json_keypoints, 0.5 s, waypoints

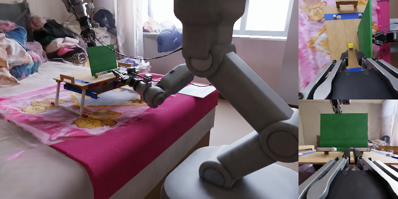R 511 61 176, 96 2 27, 2 -100 0, 12. L 614 109 282, -9 -24 -97, -100 0 9, 21. Camera -461 948 466, 59 -73 -33, -78 -63 0
{"right": {"points": [395.5, 58.3, 142.7, 510.5, 76.7, 175.5, 511.2, 44.7, 175.6]}, "left": {"points": [624.4, 137.7, 397.9, 593.5, 109.4, 283.6, 634.8, 109.5, 279.9]}}

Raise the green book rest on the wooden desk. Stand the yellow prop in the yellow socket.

{"right": {"points": [394.4, 57.3, 150.1, 511.1, 69.9, 176.9, 511.5, 49.9, 177.1]}, "left": {"points": [625.5, 201.0, 435.4, 594.5, 154.9, 327.0, 636.0, 154.9, 323.1]}}
